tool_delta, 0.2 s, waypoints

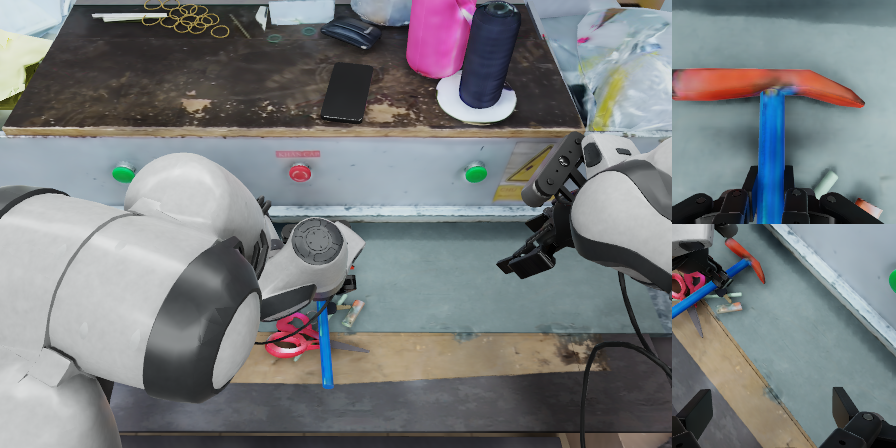R 267 641 432, -36 89 28, 62 0 78, 88. L -32 907 499, -1 96 30, 100 -1 9, 21. Camera 933, 0 80 59, 100 0 0

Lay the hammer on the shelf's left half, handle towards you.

R501500500500499501500 L503494484501499501479
